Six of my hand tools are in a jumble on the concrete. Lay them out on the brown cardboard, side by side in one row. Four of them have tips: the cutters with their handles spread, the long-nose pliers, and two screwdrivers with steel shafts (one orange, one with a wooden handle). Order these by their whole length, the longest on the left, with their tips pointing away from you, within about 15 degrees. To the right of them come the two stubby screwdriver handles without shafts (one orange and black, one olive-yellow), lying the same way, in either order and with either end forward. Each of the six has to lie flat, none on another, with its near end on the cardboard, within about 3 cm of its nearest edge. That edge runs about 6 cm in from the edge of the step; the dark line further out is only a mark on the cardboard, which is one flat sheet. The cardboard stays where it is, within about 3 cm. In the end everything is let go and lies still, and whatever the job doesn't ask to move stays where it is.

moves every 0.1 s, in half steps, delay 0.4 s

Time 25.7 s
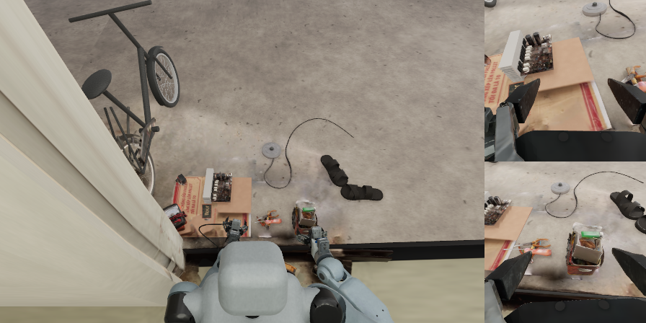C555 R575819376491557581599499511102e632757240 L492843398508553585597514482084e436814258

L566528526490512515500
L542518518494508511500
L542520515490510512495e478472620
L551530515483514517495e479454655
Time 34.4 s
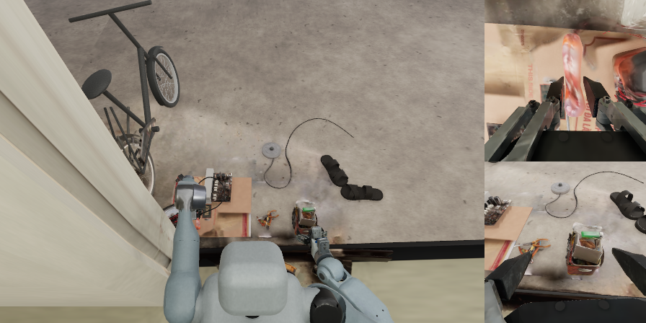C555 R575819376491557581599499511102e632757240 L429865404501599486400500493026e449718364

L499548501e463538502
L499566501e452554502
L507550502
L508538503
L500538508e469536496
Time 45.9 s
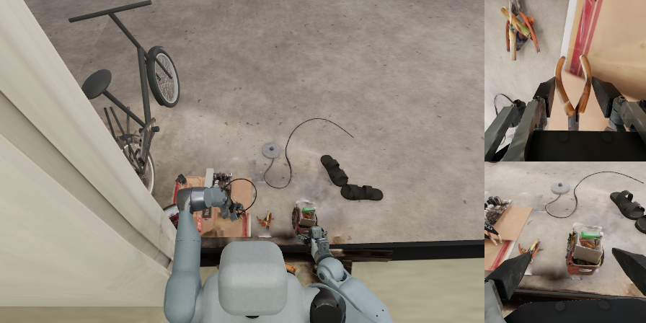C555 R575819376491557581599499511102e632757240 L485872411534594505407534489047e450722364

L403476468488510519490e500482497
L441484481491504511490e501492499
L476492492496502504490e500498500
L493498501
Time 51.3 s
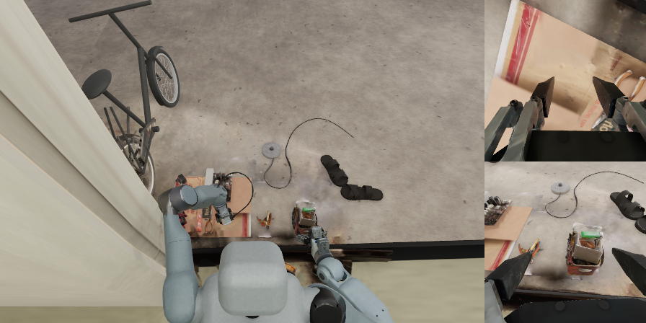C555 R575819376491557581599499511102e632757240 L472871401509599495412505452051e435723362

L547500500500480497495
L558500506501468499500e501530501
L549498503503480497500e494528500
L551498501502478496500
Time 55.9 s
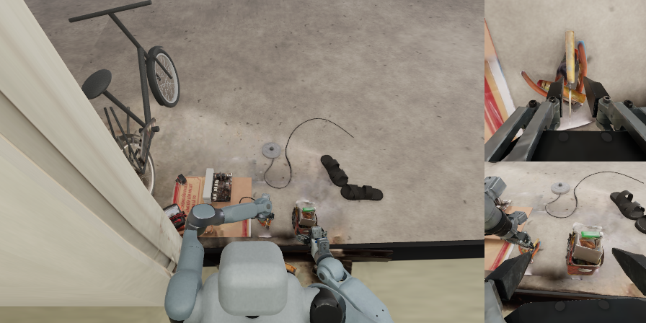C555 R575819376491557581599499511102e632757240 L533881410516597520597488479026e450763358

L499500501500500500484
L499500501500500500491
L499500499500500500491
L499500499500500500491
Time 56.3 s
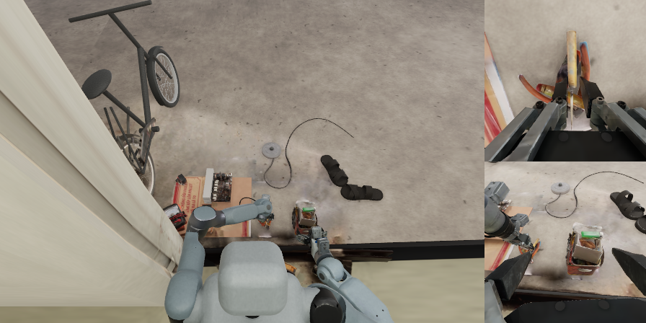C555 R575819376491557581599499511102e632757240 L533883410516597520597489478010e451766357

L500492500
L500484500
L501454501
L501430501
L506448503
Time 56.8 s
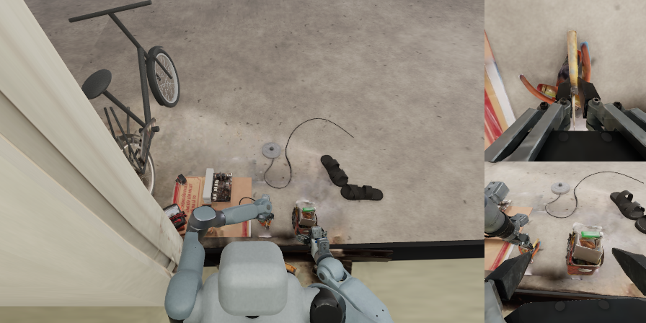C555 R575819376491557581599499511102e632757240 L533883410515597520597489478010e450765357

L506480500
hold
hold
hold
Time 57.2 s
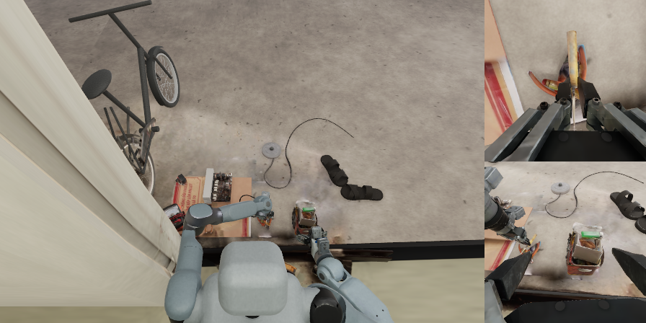C555 R575819376491557581599499511102e632757240 L533873411516597521597489479010e448762359

hold
hold
hold
L492500500501508501491
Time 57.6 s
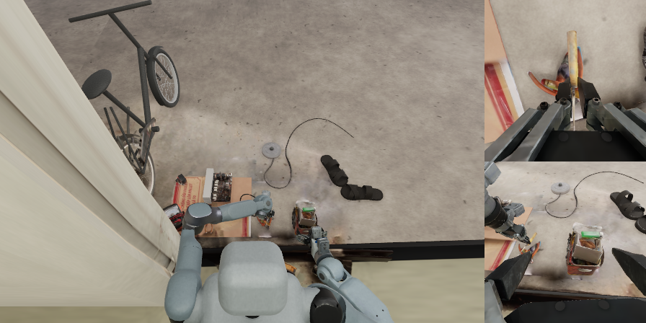C555 R575819376491557581599499511102e632757240 L533873410516597520597489478010e447761359

L486500500501516504491
L473498501501526510491
L467496501503534511491
L462496500503538511491
L462498498500538511491
L465496498500538511491
L462496500501536510491e504442516
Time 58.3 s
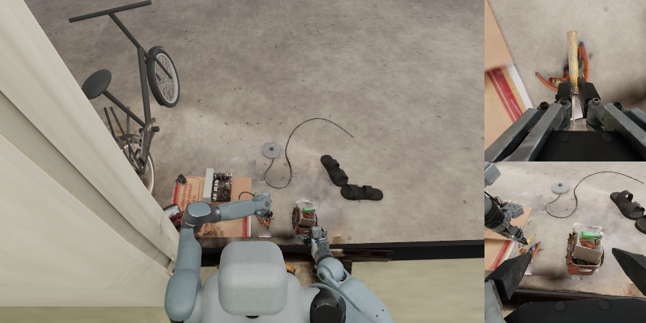C555 R575819376491557581599499511102e632757240 L529873410514597519592494461010e446758360

L460496499501536510491e509434516
L457496505503540511491
L460498499500538511491
L462498498498536510491e520448509
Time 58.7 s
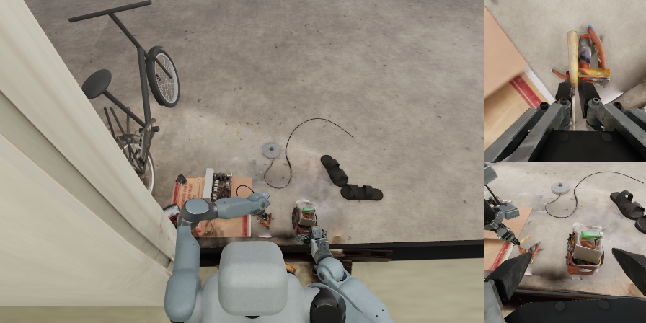C555 R575819376491557581599499511102e632757240 L522873408512598515578499438010e444751362

L462496500498538510491
L458496502500538511491
L462496500500538508491
L465496498498538507491e521460502
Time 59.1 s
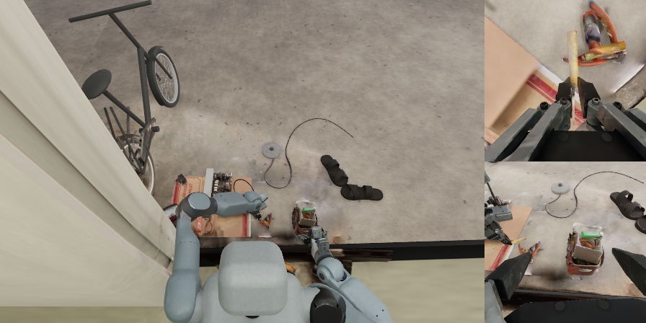C555 R575819376491557581599499511102e632757240 L514873408509599512558504419010e446740364

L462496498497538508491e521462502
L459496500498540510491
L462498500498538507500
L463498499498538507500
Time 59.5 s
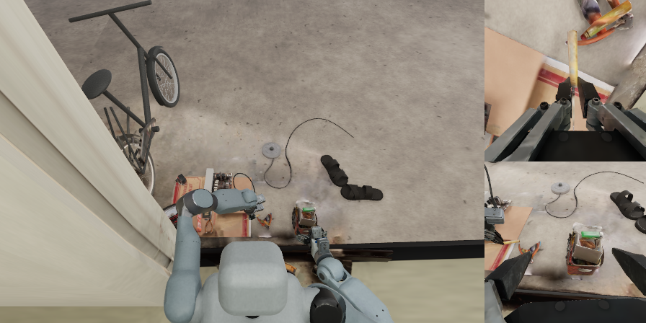C555 R575819376491557581599499511102e632757240 L506872407507599508533506406010e449733364

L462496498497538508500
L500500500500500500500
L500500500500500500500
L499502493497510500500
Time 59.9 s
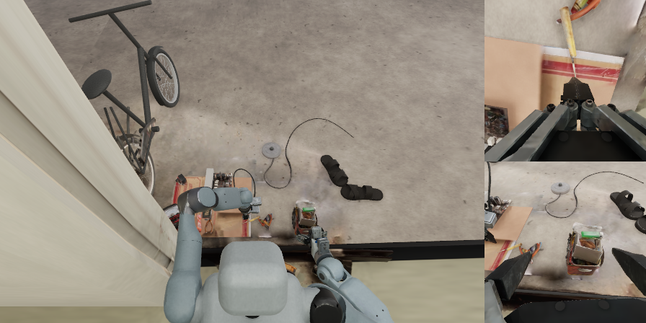C555 R575819376491557581599499511102e632757240 L498872407503600506505505400000e451728365

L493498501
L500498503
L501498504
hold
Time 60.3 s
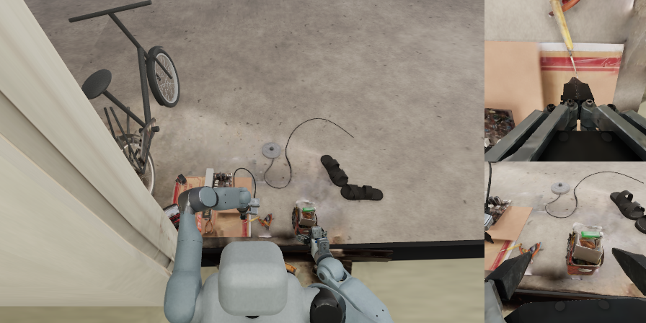C555 R575819376491557581599499511102e632757240 L497872406502600504498504400000e452726365

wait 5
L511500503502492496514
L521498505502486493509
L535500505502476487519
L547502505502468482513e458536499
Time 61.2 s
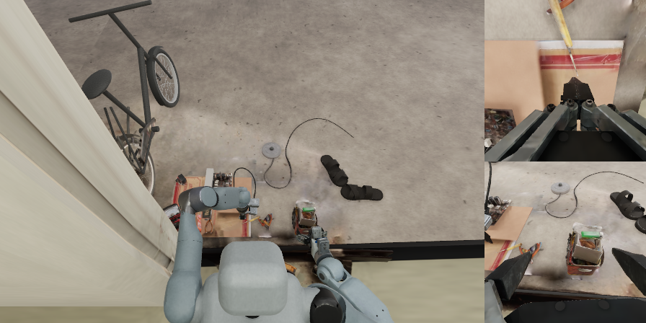C555 R575819376491557581599499511102e632757240 L497872406502600504498504400000e452726365

L551506507501466480523e459546498
L555512503498466480516
L540534504497480489510
L518558505499494496500
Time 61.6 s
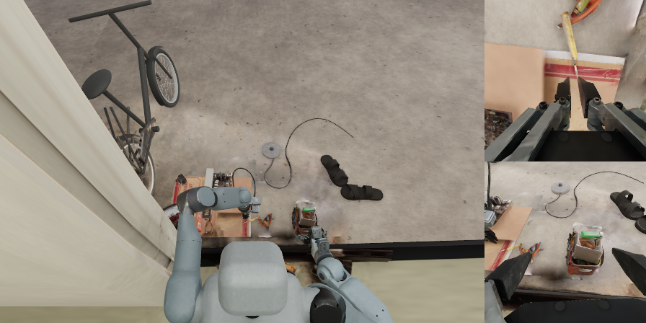C555 R575819376491557581599499511102e632757240 L503871409510599508514507401018e449729364

L508558503
L504548502
L501528504
L500516500
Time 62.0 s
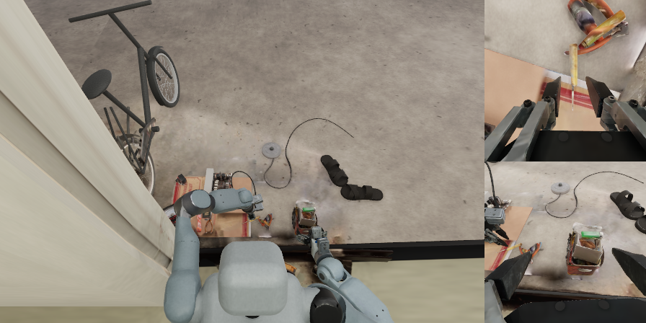C555 R575819376491557581599499511102e632757240 L511877410518598509529504404033e447738364

L500506500500500500467
L499504499500500500467e493510498
L499504499500500500477e493510498
L499502496499498501490
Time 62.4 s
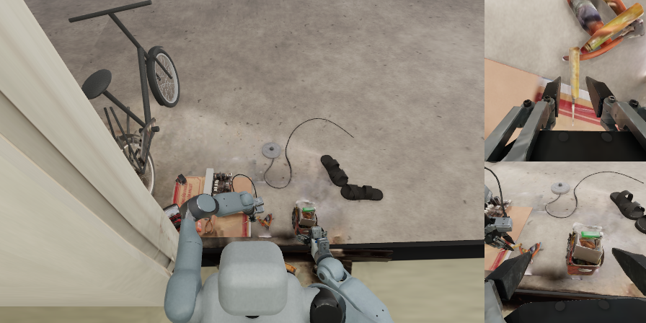C555 R575819376491557581599499511102e632757240 L512883411518598509529504404033e450744363

L499502496499498501490
L500502497500500500490
L499494499
L499486499
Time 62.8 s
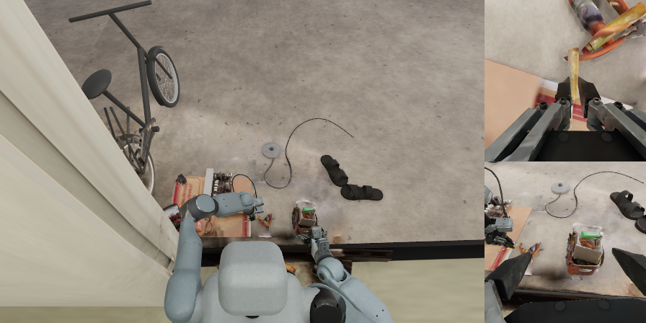C555 R575819376491557581599499511102e632757240 L512884411517598509529504404011e449745363

L500470500
L501458501
L503448503
L503442500
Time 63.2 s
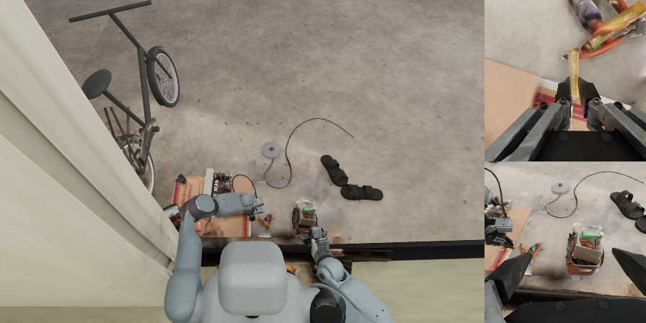C555 R575819376491557581599499511102e632757240 L512883410517598509529504404011e448744363

L503462500
L503486500
L502500496
hold
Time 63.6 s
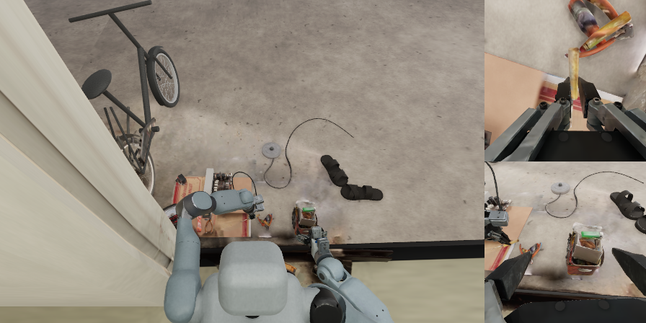C555 R575819376491557581599499511102e632757240 L512874410517598509529504404011e446739364

hold
L497500500e500500500
L493500510506506503490e500496500
L482500522513516505490e500492500
L476498533518524508490e501484501
L471496539522530509490e503480500
L469492543527536511490e503478500
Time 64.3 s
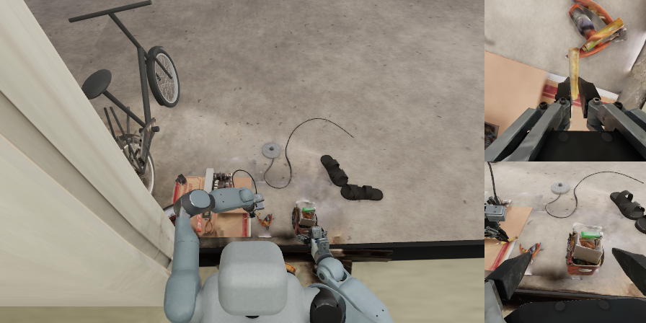C555 R575819376491557581599499511102e632757240 L511872411517598510527505404011e445735364

L468490542527542513490e503474500
L469490537525548515490e506472500
L469488532525554515490e506470500
L470488520522558515490e504466499
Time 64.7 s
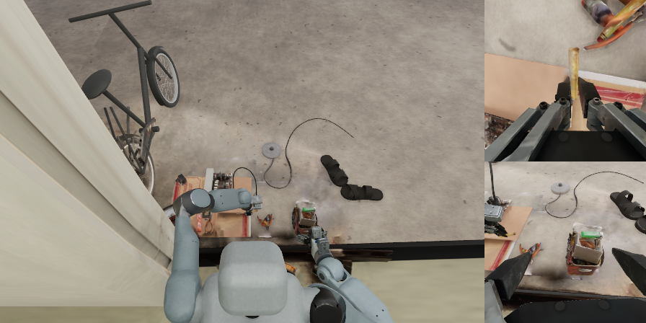C555 R575819376491557581599499511102e632757240 L506871419514596523505522403011e446732364

L467492506517562517490e504466499
L463494493512564519490e506466497
L455498479508562520490e506464497
L446502466504562521490e504464496
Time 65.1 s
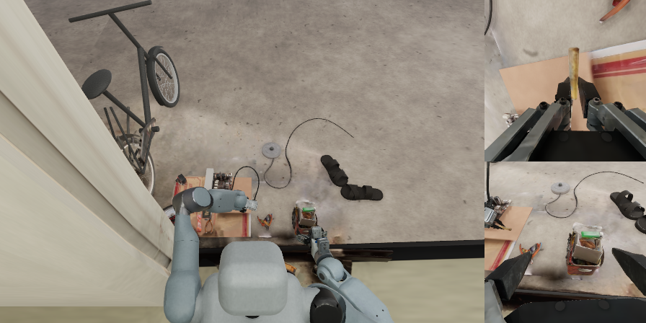C555 R575819376491557581599499511102e632757240 L500869426516592535466538414011e447727364

L438504455498560524490e504466496
L426504449492556524490e504466496
L421504443489552524490e506468494
L411504441488548525490e506470494
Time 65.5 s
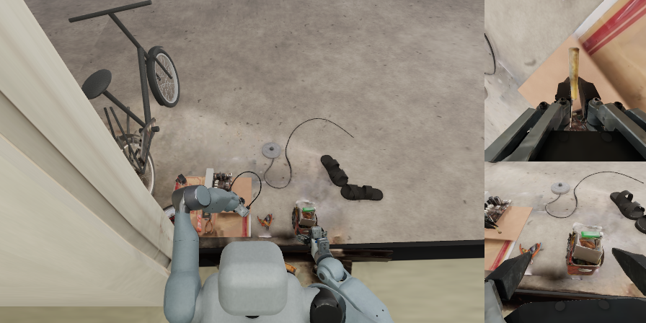C555 R575819376491557581599499511102e632757240 L492869423520593532426535443011e447720364

L411500441487542524490e504472496
L412496448487536521490e503476494
L419494455487530518490e503480494
L432494463488522517490e503484497
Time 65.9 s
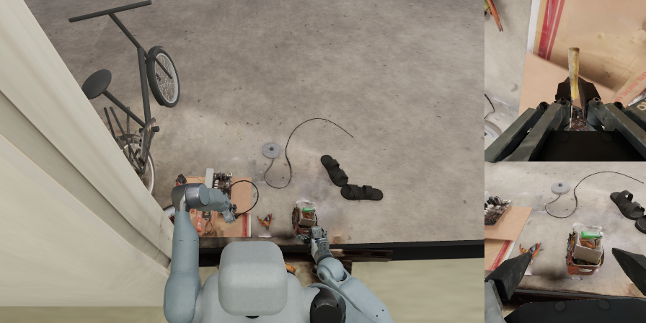C555 R575819376491557581599499511102e632757240 L476870411513597519405518475011e448714363

L450492473493516513490e503488497
L471494484496510507490e503492497
L487496493e501496499
hold
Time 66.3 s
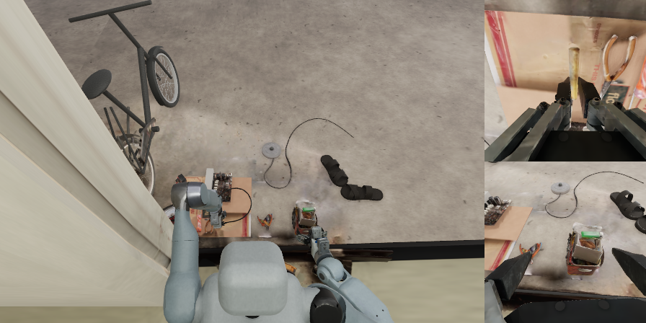C555 R575819376491557581599499511102e632757240 L460870401503600507400503496011e449710362

hold
hold
hold
L501530501
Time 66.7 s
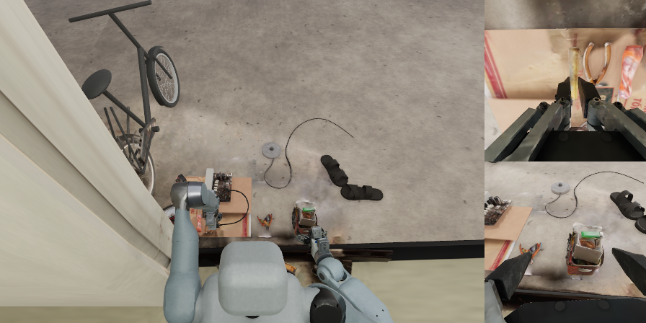C555 R575819376491557581599499511102e632757240 L456869399500600505400500500011e449710362

L501560501
L500548500e463550508
L500544503e450550503
L505552509
L507556499
L500540503e469548499
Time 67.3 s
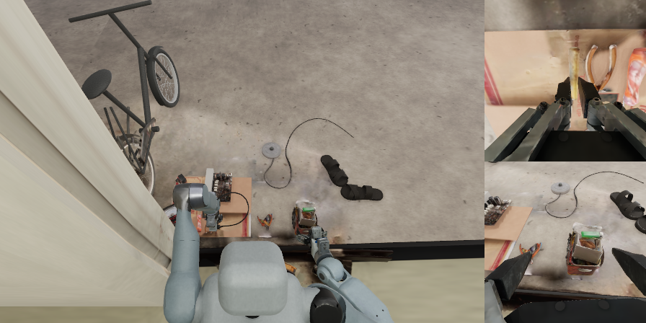C555 R575819376491557581599499511102e632757240 L456877398499600505400499502011e448716363

L501522507e455536496
L503514503
L506508503499498499514
L500504503500498500514
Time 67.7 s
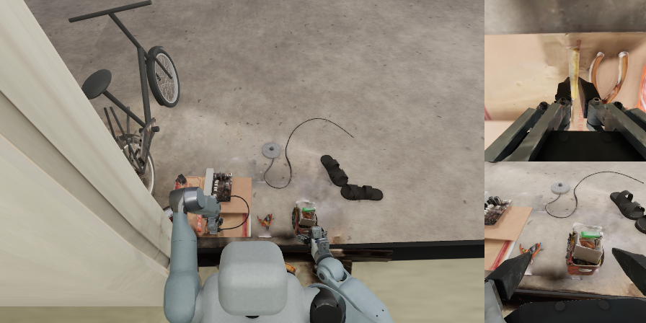C555 R575819376491557581599499511102e632757240 L456885399499600505400499502011e442725364

L500500506501498501512
hold
Le490504498
Le489504497
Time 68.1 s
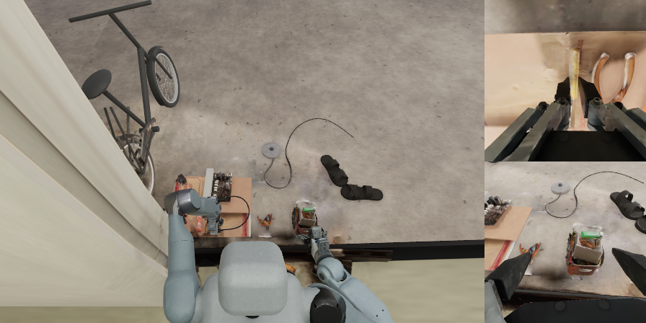C555 R575819376491557581599499511102e632757240 L456887399500600505400500500020e438729363

hold
L499484499
L500468500
L499432501
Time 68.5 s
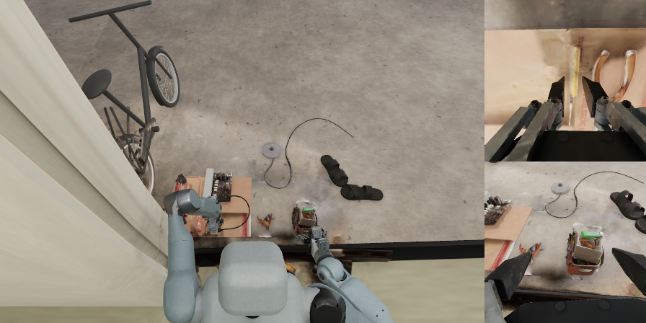C555 R575819376491557581599499511102e632757240 L456887399499600505400500500023e437728363

L500406500e448428480
L500436503e454456483
L508478500
L504500493
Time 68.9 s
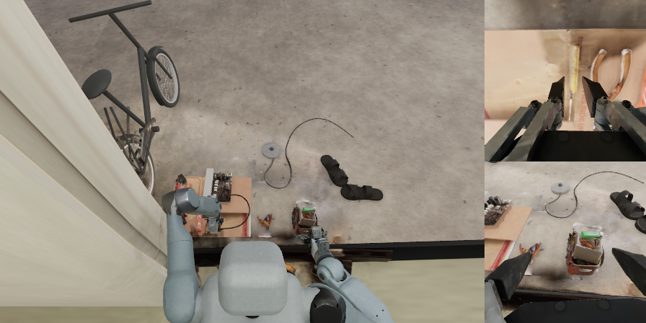C555 R575819376491557581599499511102e632757240 L456881399499600505400499500023e435724362

hold
hold
hold
hold
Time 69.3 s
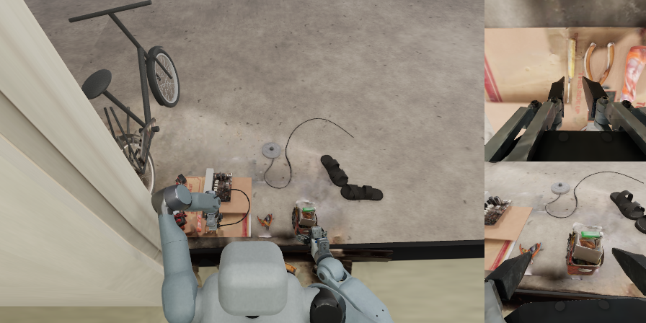C555 R575819376491557581599499511102e632757240 L456873399499600505400499500023e431717361

hold
hold
L507502504500498497500e500504500
L525504515502492496500e506512503
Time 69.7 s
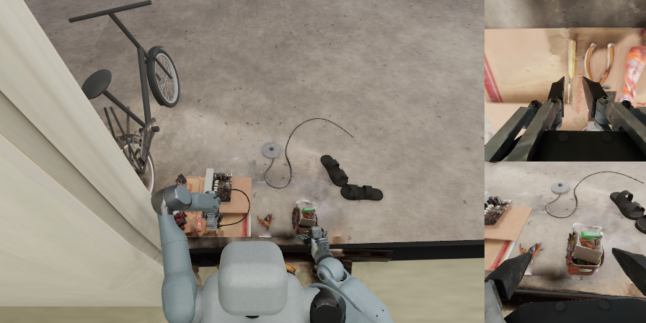C555 R575819376491557581599499511102e632757240 L456873399499600505400499500023e430718361

L552506531503480494500e513524507
L580506543503472492500e522536509
L602508547500464486500e527544511
L616508544496458484500e531552509
L629508534491454481500e534558509
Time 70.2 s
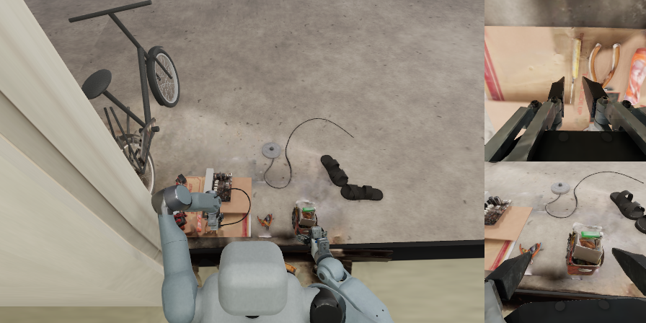C555 R575819376491557581599499511102e632757240 L461874401501600505400501493023e432721361

L639504522486450477500e535562505
L638500509481450477500e534562504
L637494497475452477500e534560501
L635486491472456477500e534558498
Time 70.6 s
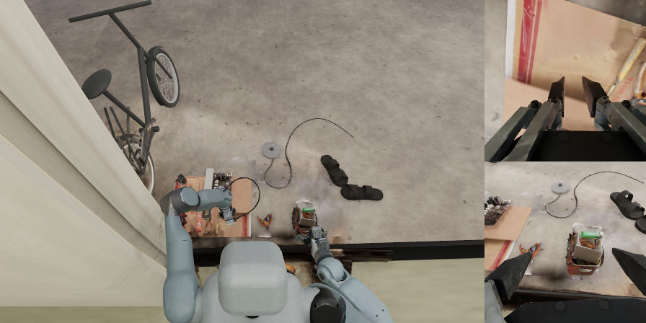C555 R575819376491557581599499511102e632757240 L484875407511599502408511463023e437730363

L621482488472460477500e528550495
L602480489474466478500e523542495
L574484491479476484500e517532495
L542488498490486490500e510518496
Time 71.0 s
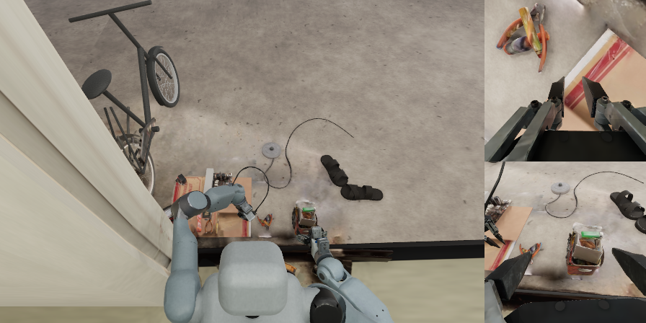C555 R575819376491557581599499511102e632757240 L512874405528596490428514432023e444741363

L517494503497494497500e503506500
L503498503
hold
hold
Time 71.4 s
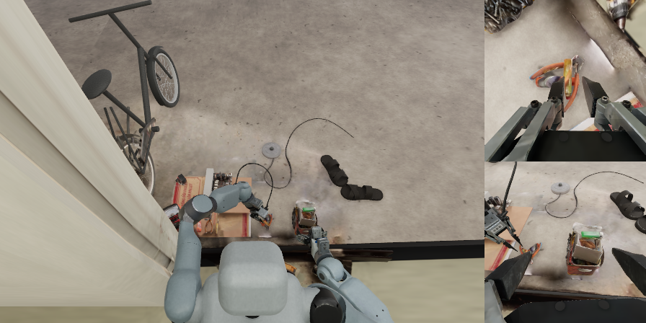C555 R575819376491557581599499511102e632757240 L529871402542589483443511419023e447748363

hold
L507516502503500509500
L513530499504500516500
L521542491504500516505
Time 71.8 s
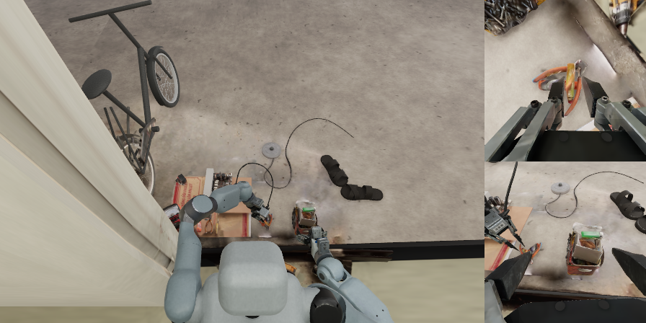C555 R575819376491557581599499511102e632757240 L529871402542589483443511418023e449749362

L517548495505500514505e526558484
L511542497503500509500e508570479
L521530493
L510518502
L507510499
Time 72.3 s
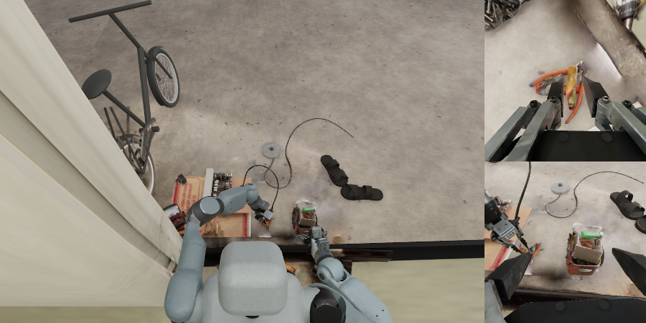C555 R575819376491557581599499511102e632757240 L531879402530594486441507420027e455754361

L504502502500498500472
L501500501500500500472
L503500500500500500482
L500500500500500500486
